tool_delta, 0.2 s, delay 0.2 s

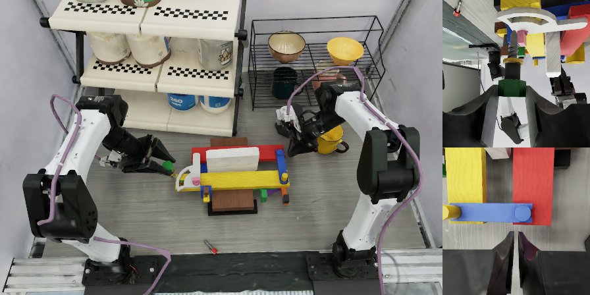R 198 840 509, -70 71 -11, -3 11 99, 4. L -155 758 416, 56 82 -13, 22 0 98, 32. Camera 953, -1 85 53, 100 1 0

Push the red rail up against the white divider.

R481527495491497492501 L500500500500500500468
